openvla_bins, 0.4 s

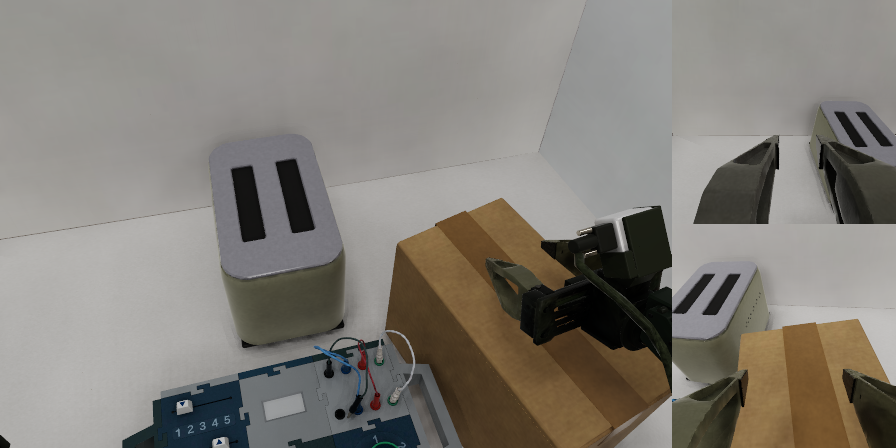R 198 37 571, -39 -35 85, 92 -23 32, 68. L -286 85 395, -6 -65 76, 99 -13 -4, 24. Camera 747, 0 -66 -75

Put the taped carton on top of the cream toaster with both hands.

141 126 136 113 158 82 255 156 111 142 102 136 159 0
